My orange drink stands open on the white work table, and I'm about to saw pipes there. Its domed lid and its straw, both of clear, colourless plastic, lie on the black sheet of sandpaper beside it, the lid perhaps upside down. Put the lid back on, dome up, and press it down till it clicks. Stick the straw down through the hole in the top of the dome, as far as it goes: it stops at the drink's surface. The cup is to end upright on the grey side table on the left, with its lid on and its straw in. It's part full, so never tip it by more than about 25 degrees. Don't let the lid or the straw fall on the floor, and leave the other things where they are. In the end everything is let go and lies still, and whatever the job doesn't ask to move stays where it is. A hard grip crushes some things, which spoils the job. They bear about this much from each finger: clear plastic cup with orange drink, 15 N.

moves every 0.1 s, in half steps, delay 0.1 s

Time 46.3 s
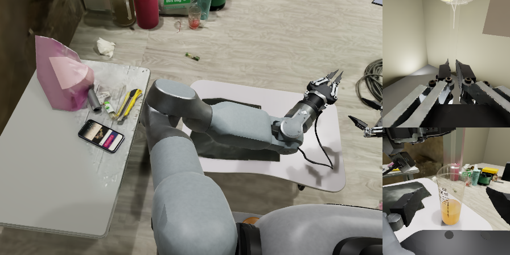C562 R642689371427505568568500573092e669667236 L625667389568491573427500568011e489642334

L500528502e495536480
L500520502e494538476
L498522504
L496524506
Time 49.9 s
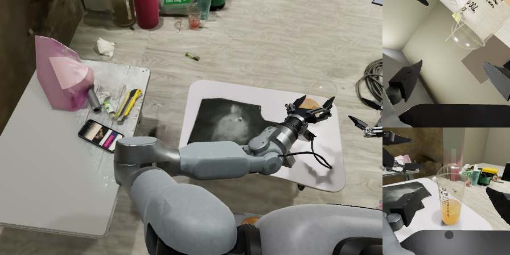C562 R642689371427505568568500573092e669667236 L612681374570500572452574547092e471668306

L496500504427498423500
L496500504429498425500e531562398
L498502500429498425500e539560392
L494504502427498423500
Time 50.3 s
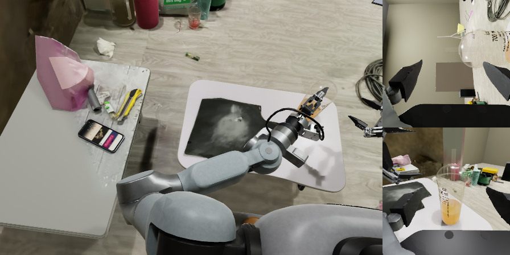C562 R642689371427505568568500573092e669667236 L612681375570499572498600503092e474679288

L494502504429498423500
L494504504429498425500
L498506500429498425500
L500526504447496452500
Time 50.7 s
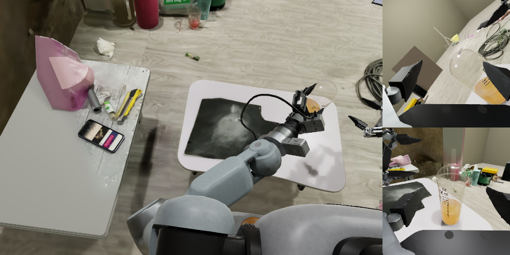C562 R642689371427505568568500573092e669667236 L611681375569499572555566449092e484688270

L504552506463496480500e514504493
L503562508469496490500e505500508
L510560505471496490500
L512556503471496488500
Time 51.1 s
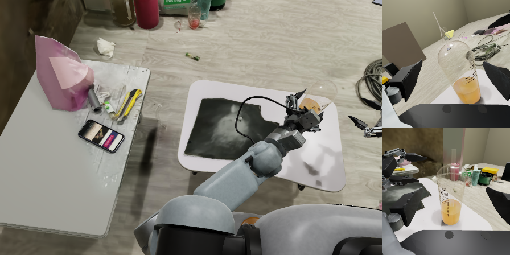C562 R642689371427505568568500573092e669667236 L612690376567507574567537436092e489689266

L508560503469496488500e512502507
L504560504471496490500e501498516
L508546505478498493500
L508536503482500495500
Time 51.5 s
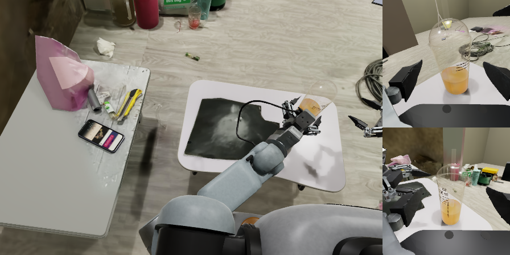C562 R642689371427505568568500573092e669667236 L613701377566517574571517432092e491690266

L504522500488500497500e495496518
L502518502490498497500e488496523
L506518500492500497500
L506520498492500497500
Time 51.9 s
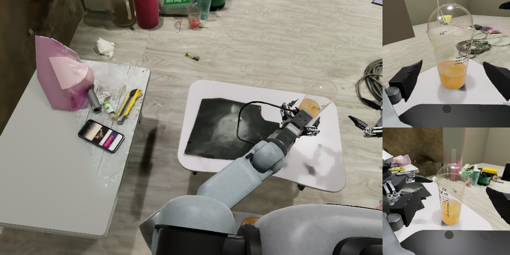C562 R642689371427505568568500573092e669667236 L614705378566521573573509432092e491689269

L504518498490500497500
L504516500490500495500e491496521
L504516500492500495500e486494527
L504516500494500500500
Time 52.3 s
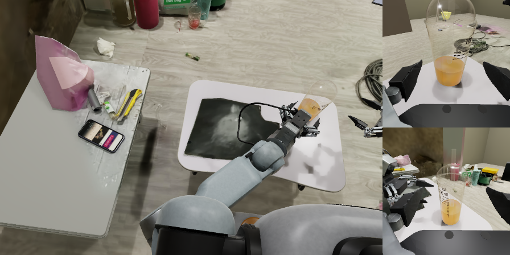C562 R642689371427505568568500573092e669667236 L614708378566523571573502432092e491689270

L504510496
L504504496
L502502498
L502502498
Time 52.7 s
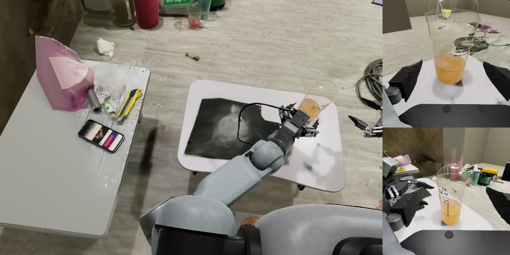C562 R642689371427505568568500573092e669667236 L614710378566525571573500432092e491689272

L504502498
L504500498
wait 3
L517506517
L532512534
L537514541
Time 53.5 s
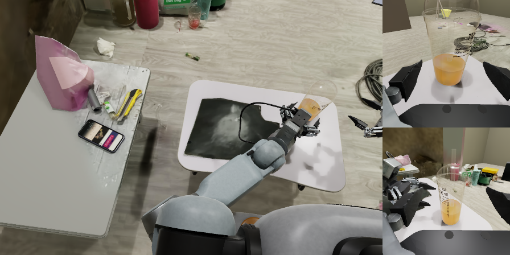C562 R642689371427505568568500573092e669667236 L616711379566525571573500432092e492689273

L530518536e521488551
L522516528e509486553
L517512523
L513512517
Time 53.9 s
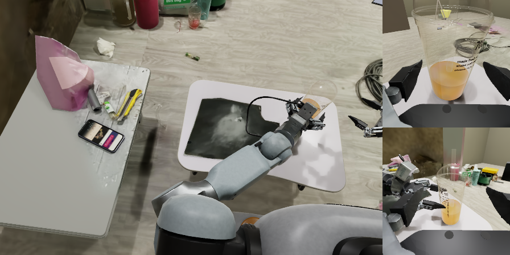C562 R642689371427505568568500573092e669667236 L623713387566525571573500432092e498687283

L513508513
L511506513e498488534
L509506513e494486538
L503504508
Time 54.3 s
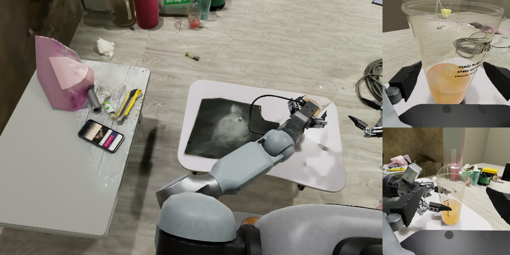C562 R642689371427505568568500573092e669667236 L626714389566525571573499432092e500686287

L504506506500500500495
L507506509500500500495
L505504508500500500494e496488528
L502500504500500500494e490486529
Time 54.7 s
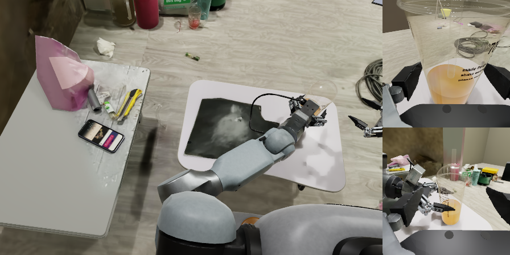C562 R642689371427505568568500573092e669667236 L627715391566525571573499432088e500684290

L498502502502500502494
L500502500500500500494
L500502500500500500494
L498502502500500500495
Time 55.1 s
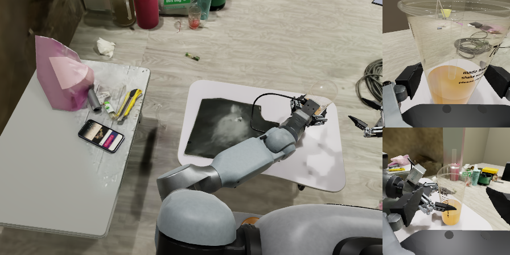C562 R642689371427505568568500573092e669667236 L627715391566525571573500432084e499683294

L498502502500500500495
L482470495500498500507
L466438492
L453420487502496496500
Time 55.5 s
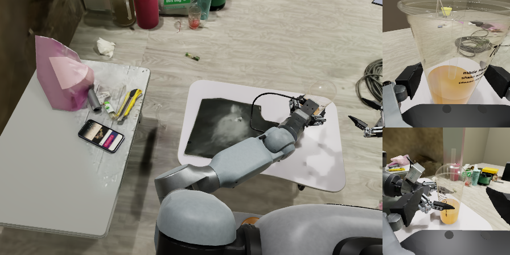C562 R642689371427505568568500573092e669667236 L625714391565527571574501432084e496683293

L449416485502496494500
L441444478502496496500e437494486
L435462480502492496500e439494482
L435474478502492498500
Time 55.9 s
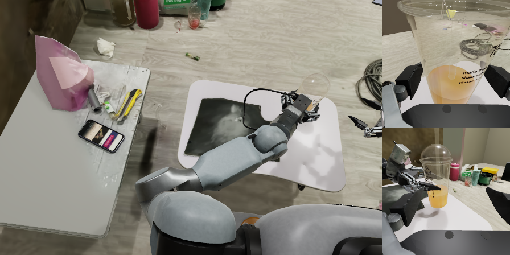C562 R642689371427505568568500573092e669667236 L612703388562526574576501436084e485682290

L467480482
L461478485502496496500
L443478484500494496500
L429484481500492498500
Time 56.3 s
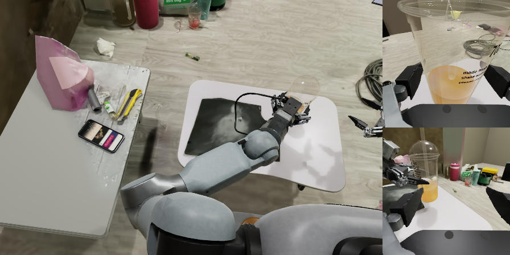C562 R642689371427505568568500573092e669667236 L604701385560526576578501438084e477681286

L455482487502494498500
L459478485502496496500
L445476482502494496500
L429480483502492498500e455490453
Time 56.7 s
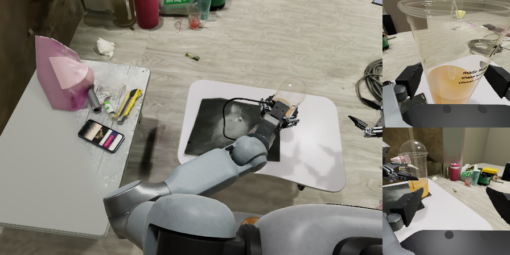C562 R642689371427505568568500573092e669667236 L592700382557526578581500441084e468680281

L455482487e472494464
L457480487500494498500
L443478484502492498500
L433480480502492498500
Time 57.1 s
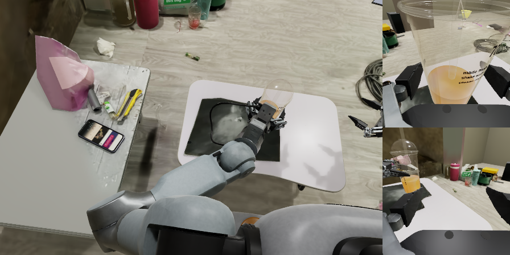C562 R642689371427505568568500573092e669667236 L578699378552526581584500446084e460677273

L453484487
L455480487502494496500
L443478484502492496500
L431484479500492498500
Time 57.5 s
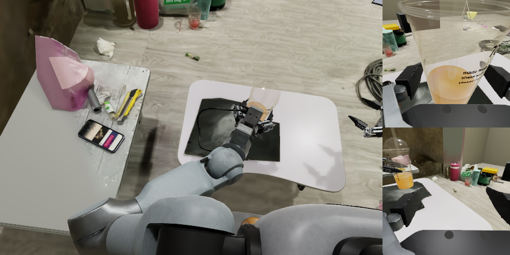C562 R642689371427505568568500573092e669667236 L568698376549526584586500450084e452673268

L455482487
L455482487502496498500
L443480484502494498500e466468464
L431484481502492500500e461462459
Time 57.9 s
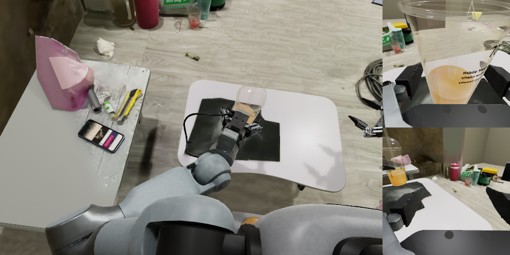C562 R642689371427505568568500573092e669667236 L554697372544526586589500454084e443666262

L457482487502494498500
L455484487502494498500
L443482482502494496500
L431486479502492498500
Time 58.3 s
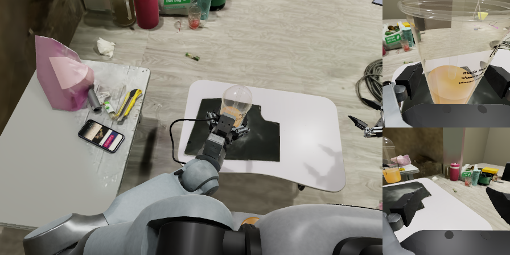C562 R642689371427505568568500573092e669667236 L542696369540526588591500458084e437659256

L457486485
L457486483500496500500
L443484480500494498500
L435484480502492498500
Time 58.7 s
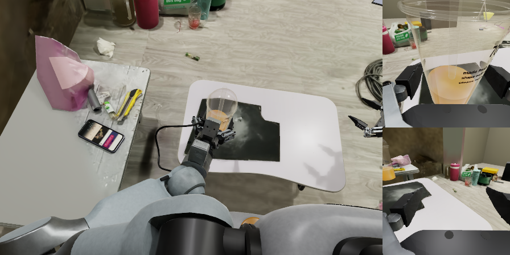C562 R642689371427505568568500573092e669667236 L532695366537526589592500462084e430650253

L459488485e481460487
L459488483502494500500
L443486480502492498500
L435488476500492500500
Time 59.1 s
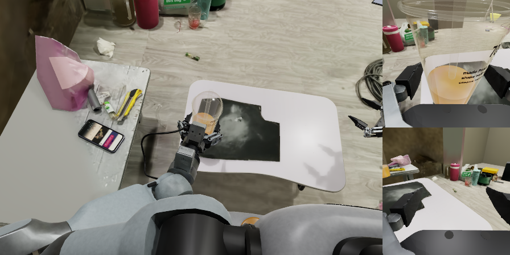C562 R642689371427505568568500573092e669667236 L521694362532526591594500467084e425639251

L457490483
L461490483502488498500
L445488480502480498500e495476490
L440492474500478498500
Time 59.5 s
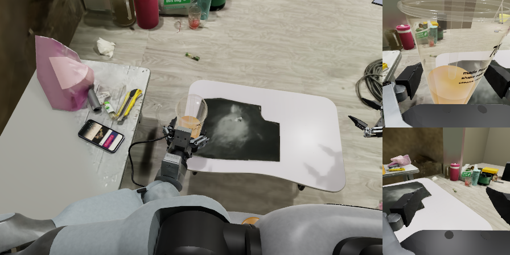C562 R642689371427505568568500573092e669667236 L509693358525525593597500474084e420627252

L461490483500486498500
L461490481500486498500
L445488478502480498500
L440492472502480500500
